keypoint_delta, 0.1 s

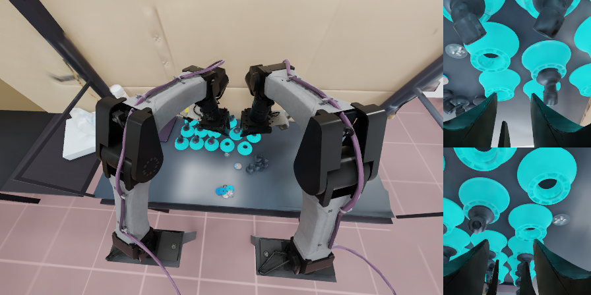R 72 500 334, -4 100 2, -3 2 -100, 40. L 1 507 339, 14 99 3, 25 -6 97, 30. Camera 587, -3 89 46, 100 3 0

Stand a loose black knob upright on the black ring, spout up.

R508475502498494516495502517 L496472499505494513507501523
